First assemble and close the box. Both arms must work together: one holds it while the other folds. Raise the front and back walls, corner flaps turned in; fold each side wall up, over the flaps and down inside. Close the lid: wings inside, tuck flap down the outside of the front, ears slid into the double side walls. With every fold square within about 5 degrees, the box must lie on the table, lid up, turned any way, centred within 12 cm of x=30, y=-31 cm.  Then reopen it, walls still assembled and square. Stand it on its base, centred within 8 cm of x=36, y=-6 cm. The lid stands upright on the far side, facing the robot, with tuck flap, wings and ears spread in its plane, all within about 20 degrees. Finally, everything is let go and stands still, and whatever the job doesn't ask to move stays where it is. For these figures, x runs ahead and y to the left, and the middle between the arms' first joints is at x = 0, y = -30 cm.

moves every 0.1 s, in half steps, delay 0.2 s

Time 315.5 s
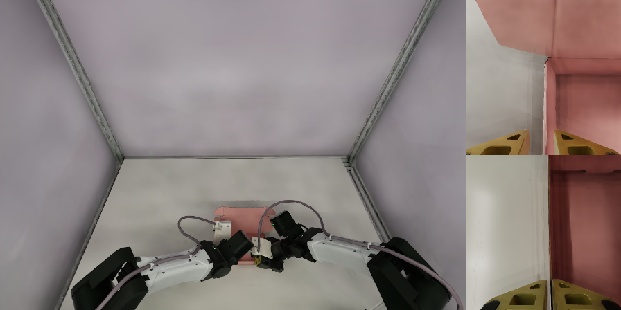C547 R518708325438579500501500600001 L489705337498580560600501502014

L505480504
L505480504
L506480506
L506480506
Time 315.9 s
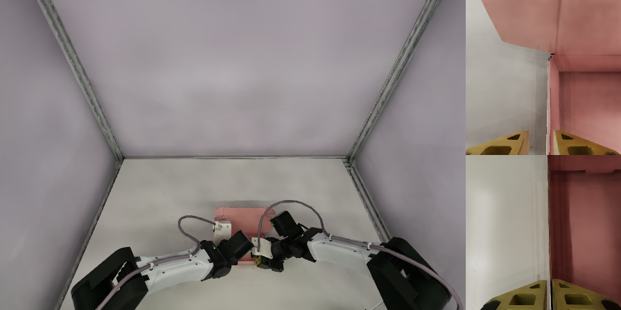C547 R518708325438579500501500600001 L488705337497580560600502502014

L508480505
L508480505
L506480506
L506480506
L506480506
L508480505
L508480505
L506482506
L505482504
L505484504
L505484504
L505484504
L505484504
L505482504
L505484504
L504490502
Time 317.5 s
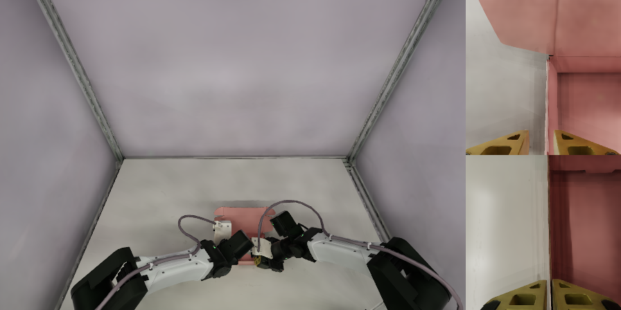C547 R518708325438579500501500600001 L489704337498580560600501502014

L500496500
hold
hold
hold
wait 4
